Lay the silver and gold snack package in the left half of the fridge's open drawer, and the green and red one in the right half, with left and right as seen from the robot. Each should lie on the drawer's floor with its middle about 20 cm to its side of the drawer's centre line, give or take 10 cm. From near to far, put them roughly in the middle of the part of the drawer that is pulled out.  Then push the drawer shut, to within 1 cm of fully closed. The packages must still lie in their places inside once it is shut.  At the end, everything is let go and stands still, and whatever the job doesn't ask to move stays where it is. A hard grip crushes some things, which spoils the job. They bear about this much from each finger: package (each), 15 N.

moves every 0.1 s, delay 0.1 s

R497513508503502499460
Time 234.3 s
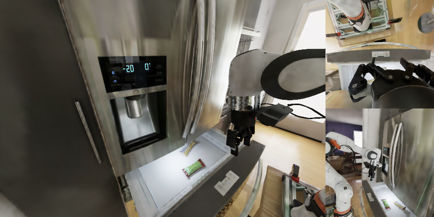C525 R574587331509598482415499447084e664499276

R495525516507505498460
R493537523510507497460
R495532520509506496460
R495533522510507496460
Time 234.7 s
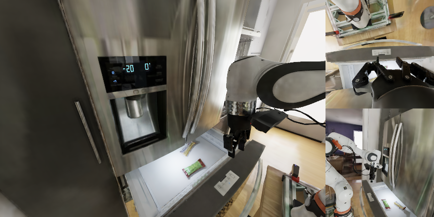C525 R572595335509599488413502451051e662498277

R493533525511508496460
R492537529512509496460
R494529523510507497469
R493530524509507497478
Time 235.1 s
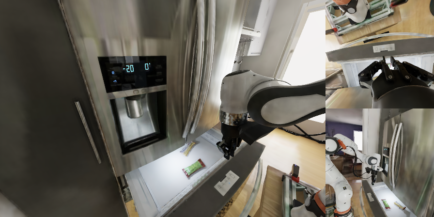C525 R570603340511599495410508457016e656496280

R492531527510507497488
R490535531512508497500
R492528524509506498500
R491530525508506498500
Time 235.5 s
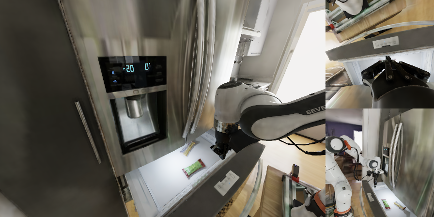C525 R567613348513599505408514464000e648495285

R490531528509507499500
R489534532510507499500
R488538532509508499500
R486541530509508500500
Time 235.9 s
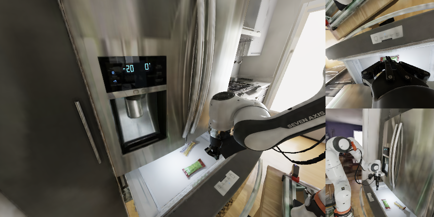C525 R565622355515598513406518471000e640494292

R485541528508508500500
R483541527507507501500
R481541527505507502500
R481539526504507502500
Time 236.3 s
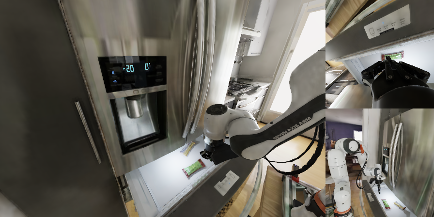C525 R564633362516597520404520478000e633495303

R480540526503507503500
R479542526502507504500
R480539525502506504500
R481540525501505504500
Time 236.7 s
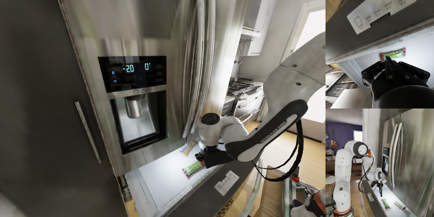C525 R560644368515596523403518484000e625498316

R481539524500505505500
R481537523500505505500
R484527517500503503500
R485523514500503503500
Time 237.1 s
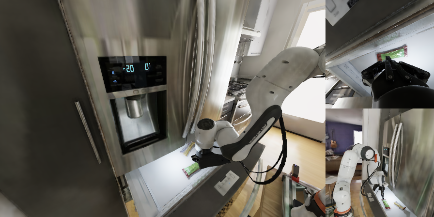C525 R557655374512597521402515489000e619504328

R485519512501502502500
R486516512501502502500
R488515511502502502500
R489513511502501502500
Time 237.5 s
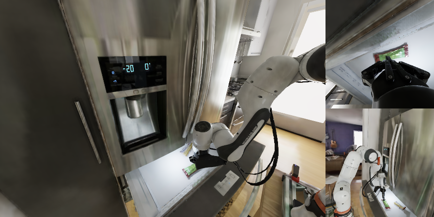C525 R554661376511597520401513491000e616508334

R491511510502501502500
R491510509
R491509509501501502500
R491509509
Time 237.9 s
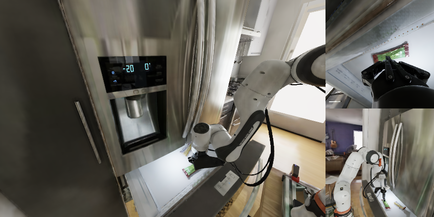C525 R553664378510597520401512492000e614511337

R492507508
R493505507
R494503505
R495502505
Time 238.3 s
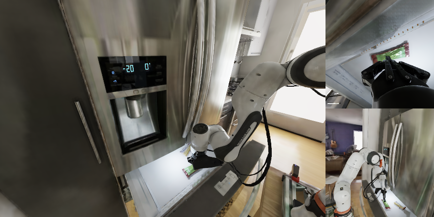C525 R552665379510598520401511492000e613512338

R496501504
R497500502
hold
hold
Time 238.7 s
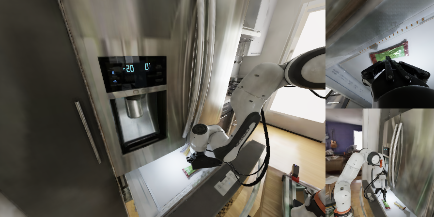C525 R551666380509597521401511493000e612513339

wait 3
R498505503
R496509506
R495512507
R495514506
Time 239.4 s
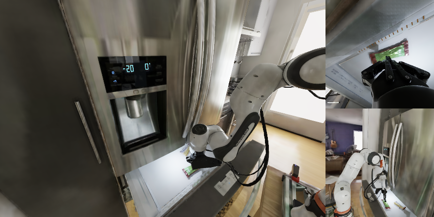C525 R550666381509597521401511492000e611513339

R495513505
R496512503
R496509502
R497508502
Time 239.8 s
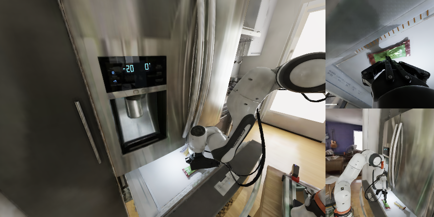C525 R550670382509597521401511492000e609516341

R498508501
R498508501
R498506501
R499505500
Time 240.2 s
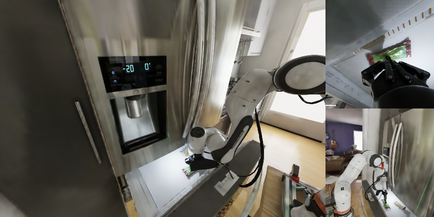C525 R549672382509597521401511492000e608518342

R499504500
R499504500
R499503500
R499503500
R499503500
R499503500
R499503499
R499502499
R505503503
R510504506
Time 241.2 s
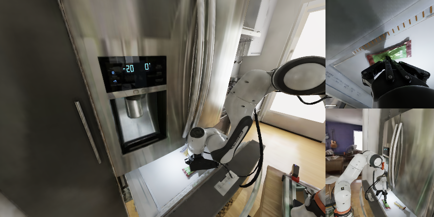C525 R549673383509597521401511493000e608518343

R517504511499499501500
R524505514
R531505516
R536505516
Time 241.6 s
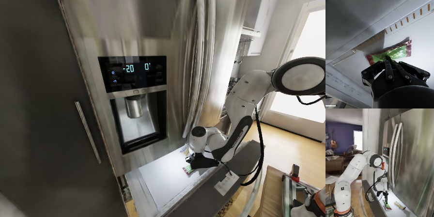C525 R552673387507597523401509493000e609518344

R539504517497498499500
R541504517497498499500
R543503517497497499500
R546504517497497499500
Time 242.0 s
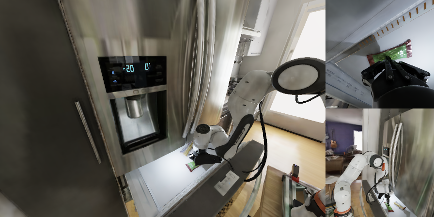C525 R558674393506597522401508493000e612518346

R548504517496498498500
R549504517496498498500
R549504516496498497500
R548504515496499498500
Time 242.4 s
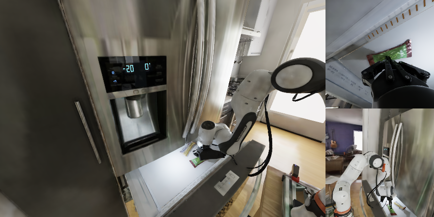C525 R567674401505597522401507492000e616518349

R547504515496499498500
R546504515496499498500
R536504508496499498500
R532504506496499498500
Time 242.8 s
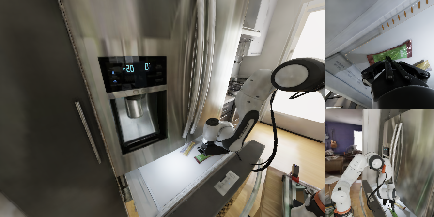C525 R578674408506598521401508492000e621518351

R528505505496500498500
R526504505496500499500
R522504502497500499500
R520504502497500499500
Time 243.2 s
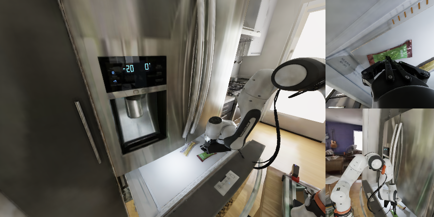C525 R584674412507598521401509492000e624518353

R518504502497499499500
R517504502497499499500
R517504502497499500500
R517504503497500500500
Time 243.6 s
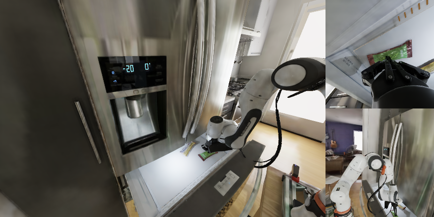C525 R587674414507597521401509492000e625518353

R516504503497500500500
R516504503497500500500
R513504502497499500500
R510504500497499500500
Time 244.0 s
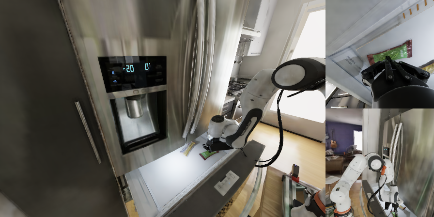C525 R590674416507598521401509493000e626518354

R508504499497499500500
R507504498497499500500
R507504498497499500500
R507504498497500500500
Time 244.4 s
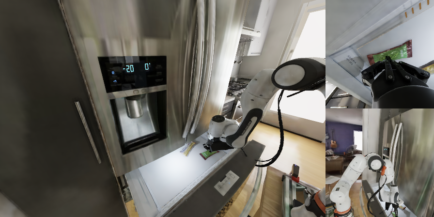C525 R590674416507598521401509492000e626518354

R507504498497500500500
R506504498497500500500
R506504498497499500500
R506485497498498499500
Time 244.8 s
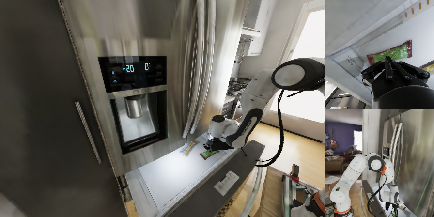C525 R590674416507598521401509493000e627518354

R505465497499496499500
R502456496503490497540
R500449493507484495540
R500452488511480493538
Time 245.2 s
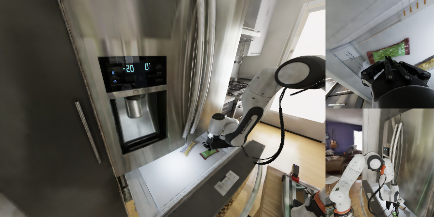C525 R588669418505597523401508487008e627516352

R499458485513478491529
R493465487515480493520
R486470490516481495511
R477476497519484499500
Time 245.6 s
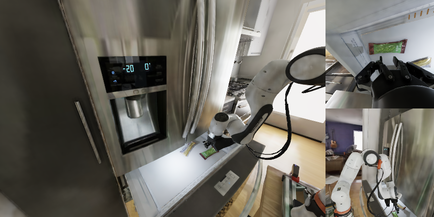C525 R585660416505592539408520465042e625510344

R470480502521487502500
R462485511523491506500
R456489518525494508500
R464492516518497507500
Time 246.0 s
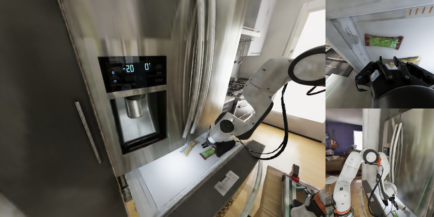C525 R577657415497584555413525458042e621510341

R461498516517498509500
R459501518518498511500
R467500516515499510500
R464502515514499511500
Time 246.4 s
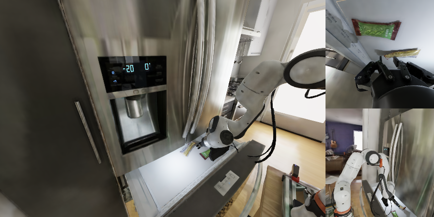C525 R565657420487570570412524460042e616513342

R465501515514499511500
R466500515514499511500
R475499511510500508500
R478498509509500506500
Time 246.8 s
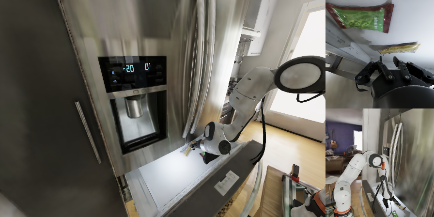C525 R556660423480560577410520461042e612518345

R481496509509500506500
R481495509509499506500
R483495508507499505500e503508510
R486495507506500504500e505507511
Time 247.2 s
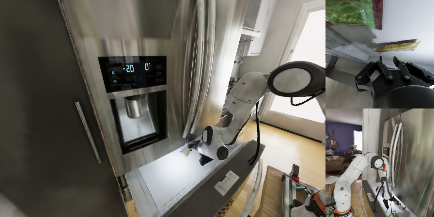C525 R552661425477554581409518462042e609521347

R488494507506500504500
R491494508506500504500
R492494508506500504500
R493494508505501503500
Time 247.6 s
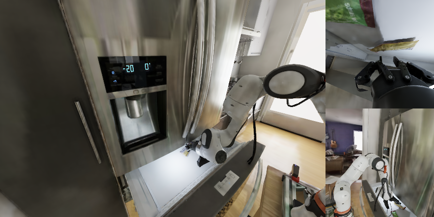C525 R548662426474549583409517462042e608524349

R495493506503501502500e510503510
R497492505503501501500e512500509
R500491505
R502491506
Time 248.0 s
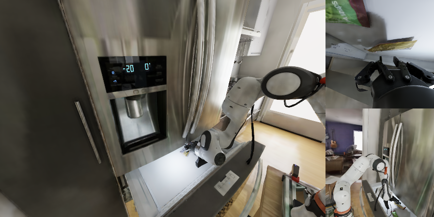C525 R546662426473547584409515462042e609525351

R503491506
R502490505
R502492504
R502494502
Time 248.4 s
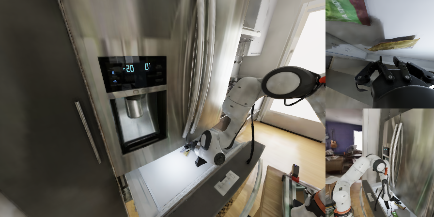C525 R546661427473546585408515463042e610525352

R502495500
R501497499
R501497498
R501497498
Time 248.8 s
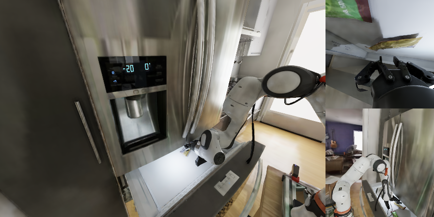C525 R546661428474546585409516463042e611525353

R502497498
R502497498
R502498498
R502498499
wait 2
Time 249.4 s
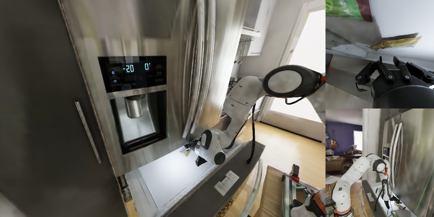C525 R547660427473545585409517463042e611525352

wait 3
R499505509499501501500
R498509518498502502500
R498509518498502502500
R496515521498502503500
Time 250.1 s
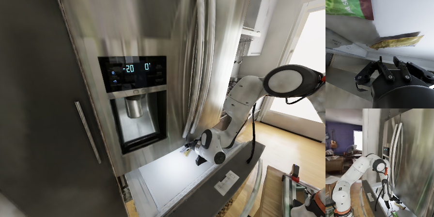C525 R547659429474545586409517463042e611525352

R495520520497502503500e505522522
R494523518496502503500e506523523
R493525515496501503500
R493524513497500502500
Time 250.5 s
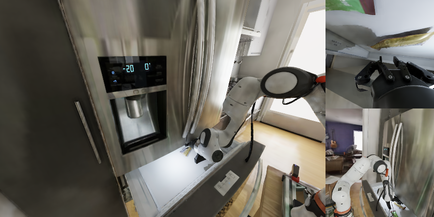C525 R548661434476545586407514467042e612527355

R491523510497499501500
R490520508498498501500
R490519506498498501500e506519517
R491519505e507520518
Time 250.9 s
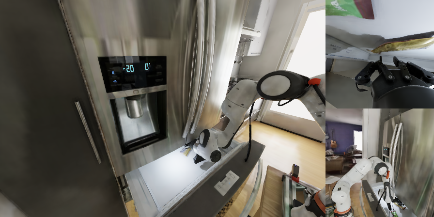C525 R547664435476546586407513467042e613530358

R492520505
R494518506
R493515506
R492512505
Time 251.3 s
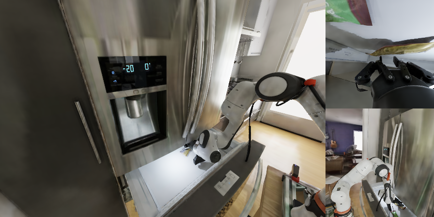C525 R548667435476547585406513467042e614532360

R492509505
R492508505
R493509505
R495509505
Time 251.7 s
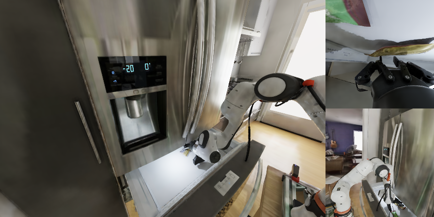C525 R547667435476546585407513466042e614533360

R497507503
R498505502
R499502500
hold
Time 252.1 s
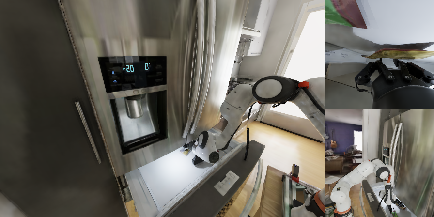C525 R546670437475546585407512466042e614535362

R500499498
R500498498
R501498498
R501498499
R501498499
R501498499
R501498499
R501498499
R501498499
R501499499
R501499499
R501498499
R501498499
R501498499
R501498499
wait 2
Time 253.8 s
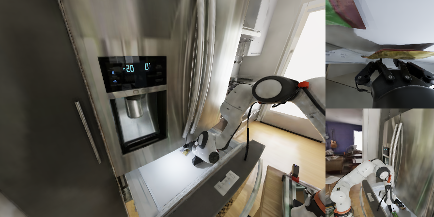C525 R545669436475547585407512465042e614536362

hold
hold
hold
hold
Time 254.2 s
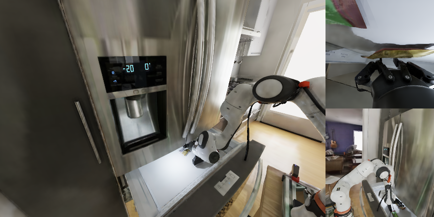C525 R546669436475546585407512465042e614535362

R502502497498503500500
R505503493495507499500
R507503489493510499500
R506502485492511499500
R505502483491511498500
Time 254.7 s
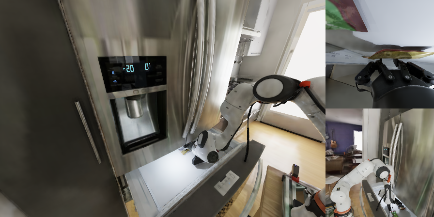C525 R548670435480549585405512471042e614535362

R506502482491512498500
R506503478490515498500
R505503474489517499500
R502503469489519500500
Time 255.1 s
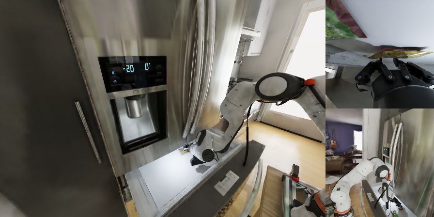C525 R550670430495558581402511486042e613532360

R500503466489520501500
R499504464490521501500
R499504463492521501500
R498504463493522501500
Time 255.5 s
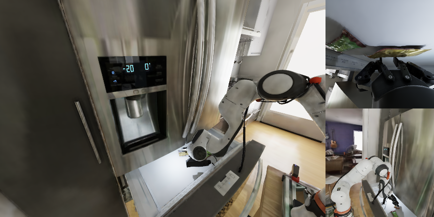C525 R549670420509566574400508506042e611531357

R497504462493522501500
R494504462494523501500
R492505462495524501500
R489506462495524502500
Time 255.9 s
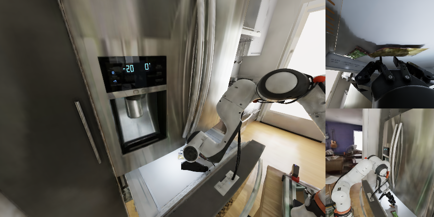C525 R549669408524571566404508526042e608531355

R486508462496524502500
R482510463496523502500
R480512463496522502500
R477513464496520503500
